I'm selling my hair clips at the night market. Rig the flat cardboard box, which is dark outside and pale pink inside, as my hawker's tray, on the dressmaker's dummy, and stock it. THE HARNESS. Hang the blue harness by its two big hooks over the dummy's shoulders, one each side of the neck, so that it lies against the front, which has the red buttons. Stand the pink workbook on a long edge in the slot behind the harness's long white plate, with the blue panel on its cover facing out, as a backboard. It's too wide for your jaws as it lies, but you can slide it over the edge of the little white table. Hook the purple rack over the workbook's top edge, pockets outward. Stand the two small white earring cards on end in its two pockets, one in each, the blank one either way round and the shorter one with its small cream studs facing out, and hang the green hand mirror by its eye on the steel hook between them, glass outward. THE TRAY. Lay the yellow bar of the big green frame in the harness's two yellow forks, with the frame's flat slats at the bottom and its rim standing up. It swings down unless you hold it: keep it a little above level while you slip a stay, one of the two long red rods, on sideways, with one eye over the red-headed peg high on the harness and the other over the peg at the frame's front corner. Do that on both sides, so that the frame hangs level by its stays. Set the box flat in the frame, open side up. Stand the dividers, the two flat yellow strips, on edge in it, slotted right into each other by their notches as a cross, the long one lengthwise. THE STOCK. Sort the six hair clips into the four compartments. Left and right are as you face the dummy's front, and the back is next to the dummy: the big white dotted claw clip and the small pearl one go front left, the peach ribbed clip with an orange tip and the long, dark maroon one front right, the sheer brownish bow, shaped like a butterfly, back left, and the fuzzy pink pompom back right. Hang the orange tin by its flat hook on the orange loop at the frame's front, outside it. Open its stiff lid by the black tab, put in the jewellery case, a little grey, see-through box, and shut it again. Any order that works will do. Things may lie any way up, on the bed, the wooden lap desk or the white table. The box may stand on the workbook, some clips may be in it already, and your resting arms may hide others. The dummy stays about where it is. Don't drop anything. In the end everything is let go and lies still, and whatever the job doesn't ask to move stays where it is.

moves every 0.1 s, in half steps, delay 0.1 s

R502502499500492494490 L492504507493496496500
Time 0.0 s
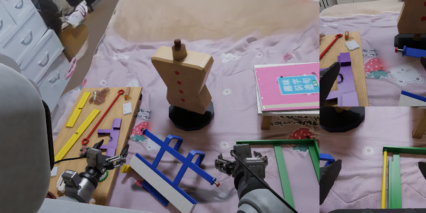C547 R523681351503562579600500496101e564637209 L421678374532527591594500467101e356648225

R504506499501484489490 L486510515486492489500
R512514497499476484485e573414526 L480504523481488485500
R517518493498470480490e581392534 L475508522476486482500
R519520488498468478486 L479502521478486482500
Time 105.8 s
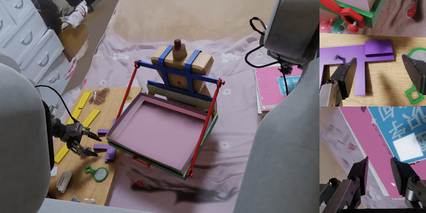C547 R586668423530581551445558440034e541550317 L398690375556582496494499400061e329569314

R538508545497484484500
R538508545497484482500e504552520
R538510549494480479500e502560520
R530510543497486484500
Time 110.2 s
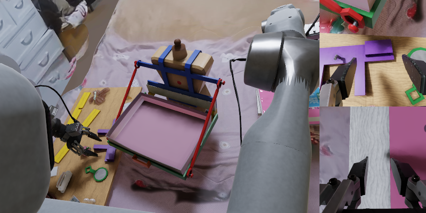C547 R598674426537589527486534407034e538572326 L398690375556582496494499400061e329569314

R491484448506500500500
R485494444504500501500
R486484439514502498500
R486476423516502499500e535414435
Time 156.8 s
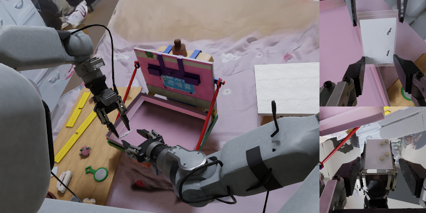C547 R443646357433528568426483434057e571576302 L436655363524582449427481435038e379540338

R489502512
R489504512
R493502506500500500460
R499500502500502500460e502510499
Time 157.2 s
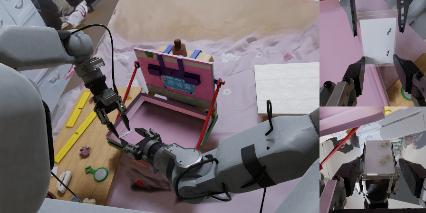C547 R442647359433528569426483434052e570578304 L436655363524582449427481435038e379540338

R500498500500500500460e503510497
R500498500500500500461
R500498500500500500461
R498500501500500500461
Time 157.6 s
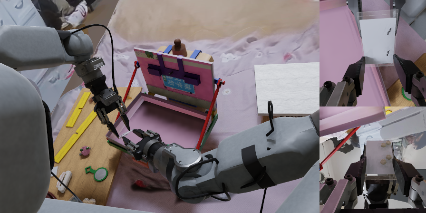C547 R442647359433528569426484435039e570579303 L436655363525582449427481435038e379540338

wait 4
L500500500500500500520
L500500500500500500520
L500500500500500500518
L500500500500500500506
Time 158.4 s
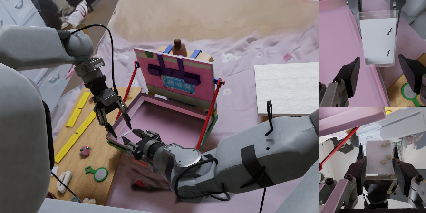C547 R441647359433528569426484435039e570579304 L436655363524583449427481435054e379540338

hold
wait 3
L493478512
L488456524
R514492511495508497490 L489446539
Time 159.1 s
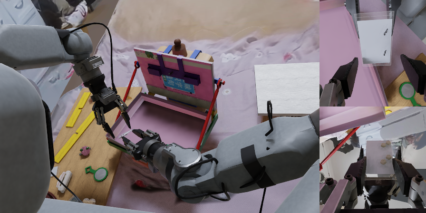C547 R441647359433528569426484435039e570579304 L435653363524582448426480435057e379540338

R527486521489518497490 L488448537
R536472529486524496490 L494470523
R543470533484528494490 L500490513
R544462537484528494490
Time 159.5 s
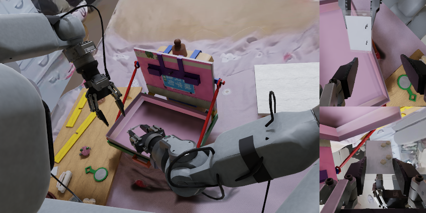C547 R449646364445538574416480449039e570576303 L433645369524583449427481435057e378538337

R543462539481528493490
R544460541481530493490
R545458545484530494490
R545460547484530494490
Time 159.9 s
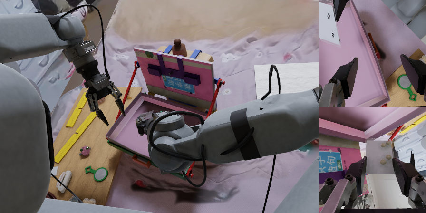C547 R459641371465553577406478473039e568569303 L433645369524583449427481435057e378539337

R548462548483530492490
R548460548483530492490
R548460548484530494490
R548462548484530494490
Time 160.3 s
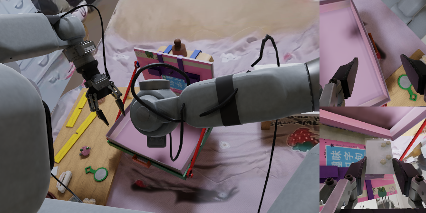C547 R471636379488568572402481501039e563561305 L433645369524583449427481435057e378539337

R550464548483532492490e462446511
R550464550483532492490e455438511
R555462552483532492490 Le508494500
R557466550481534493490 Le510494499
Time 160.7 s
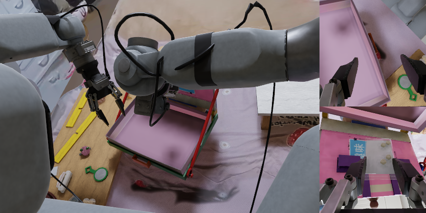C547 R479631386504577563403488522039e557553307 L433645369525582449426481435057e378539337

R552466549481534493490e443444511
R531474535491520497490e455442497
R536472535496516495490
R535484527490518495490
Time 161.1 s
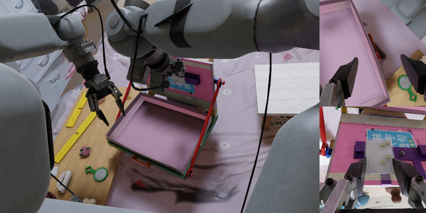C547 R488626393518584552409495541039e548544309 L433645369524582449426481435057e379538337

R532482530490518495490e453462503
R520488519493512498490e460456493
R521488523501506498490
R517496522
